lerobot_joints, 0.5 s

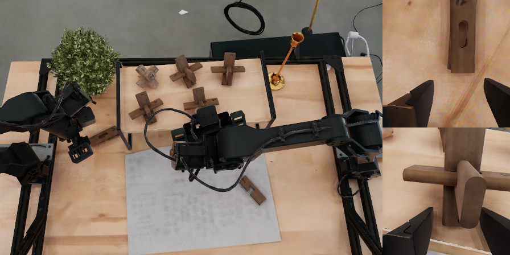R joints 4 118 99 -58 49 70, 108 -17 163, 76 18 -63, 27 -96 5, 42. L joints 39 58 31 -53 2 11, 95 324 58, 8 -15 -98, -88 -47 0, 45. Camera -201 26 926, 35 -2 -94, -2 -100 1
{"right_j1.pos": 4.1, "right_j2.pos": 118.2, "right_j3.pos": 99.4, "right_j4.pos": -57.8, "right_j5.pos": 49.3, "right_j6.pos": 70.2, "right_grip.pos": 53, "left_j1.pos": 39.2, "left_j2.pos": 58.1, "left_j3.pos": 31.3, "left_j4.pos": -53.4, "left_j5.pos": 1.7, "left_j6.pos": 10.6, "left_grip.pos": 56}

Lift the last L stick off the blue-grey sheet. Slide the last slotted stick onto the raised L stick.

{"right_j1.pos": 10.7, "right_j2.pos": 116.7, "right_j3.pos": 108.0, "right_j4.pos": -73.8, "right_j5.pos": 49.4, "right_j6.pos": 76.9, "right_grip.pos": 54, "left_j1.pos": 39.2, "left_j2.pos": 58.1, "left_j3.pos": 31.3, "left_j4.pos": -53.4, "left_j5.pos": 1.7, "left_j6.pos": 10.6, "left_grip.pos": 58}
